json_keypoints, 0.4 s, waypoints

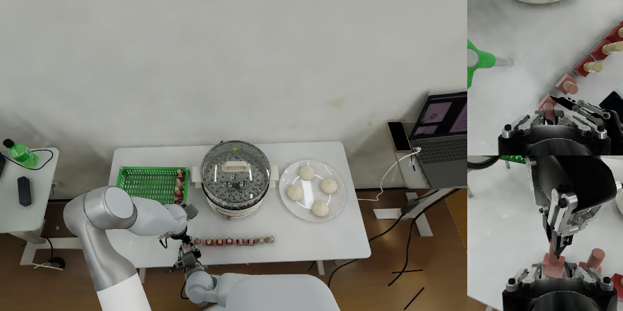R 381 216 29, 66 27 -70, 38 -93 0, 35. L 386 218 72, 0 0 -100, -71 -70 0, 15. Camera 76 37 1348, 49 -3 -87, -3 -100 1
{"right": {"points": [301.5, 184.0, 112.9, 370.3, 241.9, 28.7, 391.1, 190.7, 28.8]}, "left": {"points": [386.2, 217.4, 192.3, 373.1, 205.4, 72.3, 398.2, 229.9, 72.3]}}

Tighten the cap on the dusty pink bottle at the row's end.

{"right": {"points": [301.5, 184.0, 112.8, 373.6, 233.6, 28.6, 387.8, 198.9, 28.6]}, "left": {"points": [385.1, 218.7, 190.3, 376.2, 213.0, 70.3, 393.1, 223.8, 70.2]}}
